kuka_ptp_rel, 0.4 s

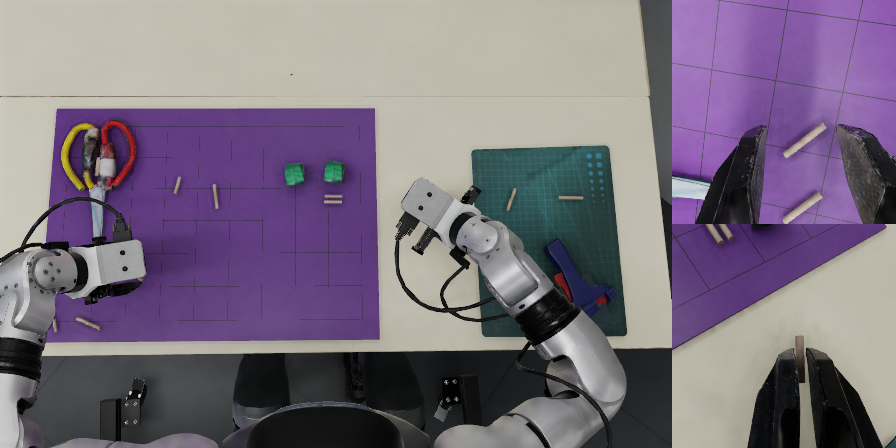R joints -42 -61 40 -9 39 41 23, 328 -135 45, 49 44 -75, 81 -55 21, 4. L joints -26 88 -36 9 -23 -3 -63, 237 274 46, 15 -36 -92, -98 -18 -9, 39. Camera 149 1 864, 18 -2 -98, -1 -100 2

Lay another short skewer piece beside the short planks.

R: PTP_REL {A1 -4.40, A2 3.26, A3 5.76, A4 1.85, A5 -6.65, A6 -5.87, A7 5.48}
R: GRIP(0.0)
L: PTP_REL {A1 6.73, A2 4.52, A3 0.25, A4 7.92, A5 -1.56, A6 -8.99, A7 -0.81}
L: GRIP(38.7)
